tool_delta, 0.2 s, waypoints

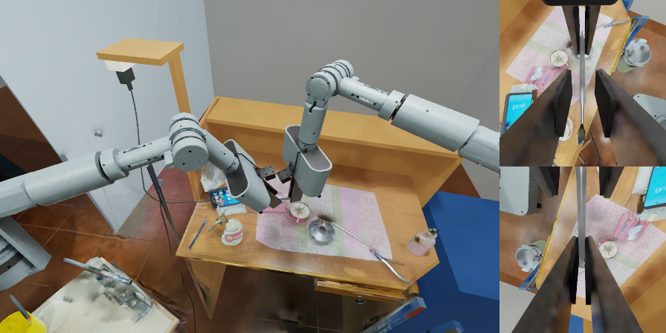R 122 497 402, -1 100 0, -27 -1 96, 5. L 61 481 383, 56 81 16, 27 1 -96, 24. Base. Camera 757, 0 69 72, 100 0 0

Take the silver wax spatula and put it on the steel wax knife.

R500500500500500500495 L498499502500500500494 B500500500
